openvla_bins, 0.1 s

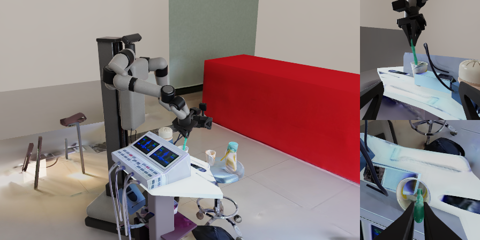R 30 74 1582, 10 72 69, 81 34 -48, 10. L 95 18 1844, -33 9 -94, -94 -12 32, 89. Camera 979, 0 -94 -34

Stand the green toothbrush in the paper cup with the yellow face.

128 128 128 128 128 128 0 128 128 128 128 128 128 255
